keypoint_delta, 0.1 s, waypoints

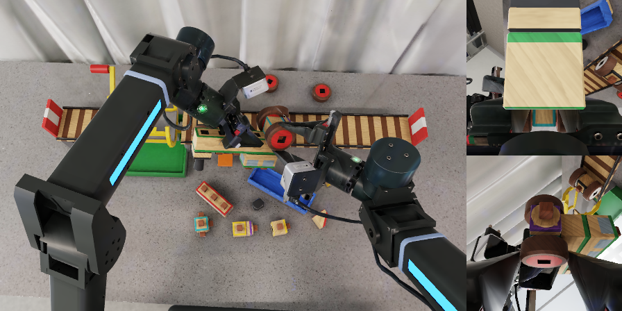R 79 555 225, -77 27 58, -16 80 -58, 51. L 33 582 237, 72 65 -24, -23 55 80, 31. Camera 845, -1 94 33, 100 1 0

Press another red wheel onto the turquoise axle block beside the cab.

R501498500501485508496511491 L501499500506483475492517525
